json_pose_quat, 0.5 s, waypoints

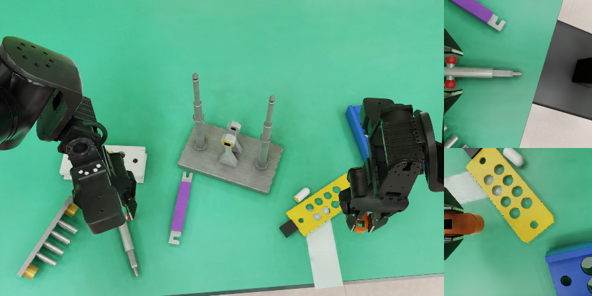R 414 -193 58, -17 2 -98, -13 -99 0, 24. L 444 214 62, -25 -8 -96, -32 95 0, 37. Camera 150 52 831, 47 -2 -88, -5 -100 0
{"right": {"position": [0.414, -0.193, 0.058], "rotation": [0.006, -0.994, 0.062, 0.087], "gripper": 0.024}, "left": {"position": [0.444, 0.214, 0.062], "rotation": [0.131, 0.159, -0.978, 0.021], "gripper": 0.037}}

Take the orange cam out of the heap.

{"right": {"position": [0.406, -0.082, 0.059], "rotation": [0.035, -0.944, 0.315, 0.091], "gripper": 0.000}}
